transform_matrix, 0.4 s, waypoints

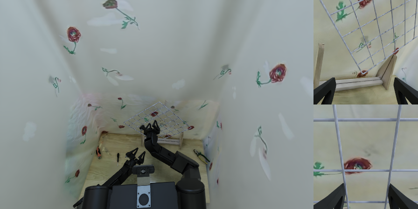R 507 -41 437, 99 -10 -1, -7 -74 66, 54. L 385 61 242, 82 -57 7, -56 -76 34, 76. Camera -113 -55 1347, 66 -2 -75, -4 -100 -1
right matrix: 0.080 -0.069 0.994 0.507 0.659 -0.745 -0.105 -0.041 0.748 0.664 -0.014 0.437; gripper: 0.054
left matrix: 0.140 -0.559 0.817 0.385 0.317 -0.757 -0.572 0.061 0.938 0.339 0.071 0.242; gripper: 0.076

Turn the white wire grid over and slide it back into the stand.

right matrix: 0.103 -0.086 0.991 0.516 0.851 -0.508 -0.133 -0.049 0.515 0.857 0.021 0.428; gripper: 0.014
left matrix: 0.078 -0.643 0.762 0.437 0.100 -0.755 -0.648 0.087 0.992 0.127 0.005 0.219
